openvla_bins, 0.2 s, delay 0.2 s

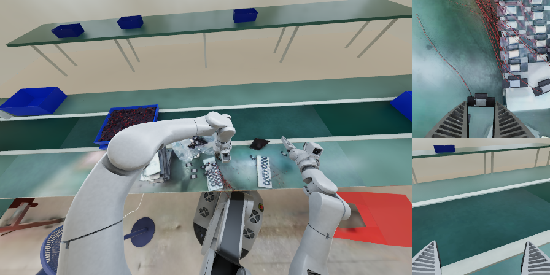R 539 21 710, 31 -52 80, 94 28 -18, 119. L 98 126 762, 6 50 86, -99 15 -2, 36. Base. Camera 774, -5 -50 -86

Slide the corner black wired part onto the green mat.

128 128 128 128 128 128 252 156 148 120 129 134 138 60 128 128 128
